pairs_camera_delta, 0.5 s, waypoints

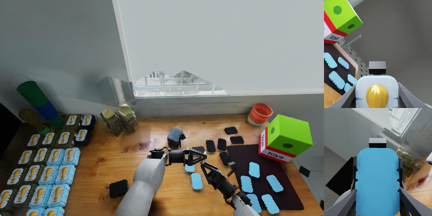R 184 256 715, -70 -68 21, 16 14 98, 50. L 187 217 720, 99 -6 -16, -16 -14 -98, 49. Base. Camera 901, -1 -65 -76

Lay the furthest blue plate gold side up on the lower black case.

R: position x=+0 y=+1 z=+1 rotation rx=-0.4 ry=-0.1 rz=-0.1 grip=+17 | L: position x=+2 y=+1 z=-4 rotation rx=+0.1 ry=+1.0 rz=+0.4 grip=-42 | base forward=+0 left=+0 turn_left=+0.0
